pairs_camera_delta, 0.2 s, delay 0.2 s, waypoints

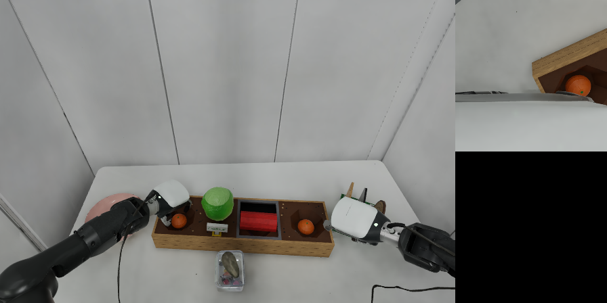R 317 228 768, 4 69 72, -87 -33 36, 57, tips -62 114 176, -56 193 166, -41 122 106, -58 127 97, -85 124 93. L -163 212 898, -9 67 74, 68 -50 54, 57, tips -4 114 189, -5 191 182, 5 124 115, 24 129 113, 45 130 116. Camera 834, -1 -74 -68

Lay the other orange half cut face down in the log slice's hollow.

R: position x=+0 y=+1 z=-1 rotation rx=-0.2 ry=-0.6 rz=-0.2 grip=+7 thumb thumb_x=+0 thumb_y=+0 thumb_z=+0 index index_x=+0 index_y=+0 index_z=+0 | L: position x=+0 y=-29 z=-27 rotation rx=+0.1 ry=+0.0 rz=+0.0 grip=+7 thumb thumb_x=+0 thumb_y=+0 thumb_z=+0 index index_x=+0 index_y=+0 index_z=+0
